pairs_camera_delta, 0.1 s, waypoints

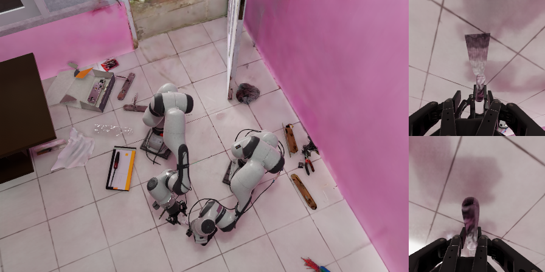R -71 518 2051, -25 24 94, -64 69 -35, 26. L -124 468 2009, 39 65 65, 60 -71 36, 56. Camera 2214, 1 -45 -90

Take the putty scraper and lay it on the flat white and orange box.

R: position x=-20 y=+1 z=-17 rotation rx=+0.5 ry=-1.8 rz=-1.9 grip=-26 | L: position x=+2 y=+13 z=+2 rotation rx=+1.0 ry=+0.0 rz=+2.1 grip=+1
